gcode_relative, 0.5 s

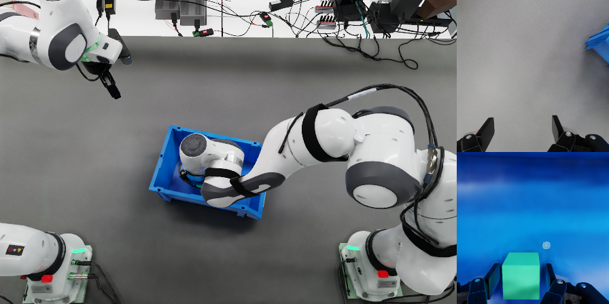R 244 65 21, -1 0 -100, -20 -98 0, 59. L 507 353 254, 0 0 -100, -86 -50 0, 74. Camera -58 -3 1037, 39 -3 -92, -1 -100 3

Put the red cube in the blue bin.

T1 G91 G1 X0.3 Y-0.4 Z27.5 A0.0 B-0.1 C0.2 S59.6
T2 G91 G1 X0.0 Y0.0 Z0.0 A0.0 B0.0 C0.0 S73.7
